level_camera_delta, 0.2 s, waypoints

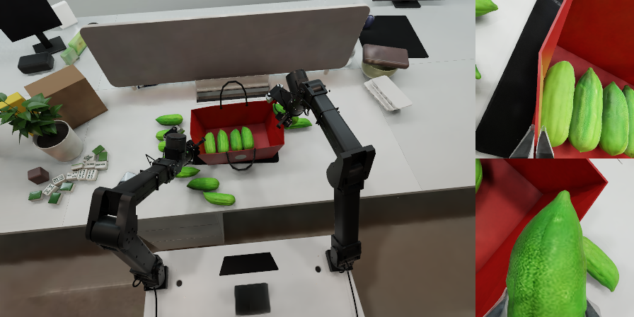R 175 742 624, -11 90 41, 67 -24 70, 49. L -184 809 527, 17 65 74, 80 -53 27, 3. Camera 918, -2 86 50, 100 2 0

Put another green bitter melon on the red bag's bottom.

R451521496495537499457 L500500500500500500497
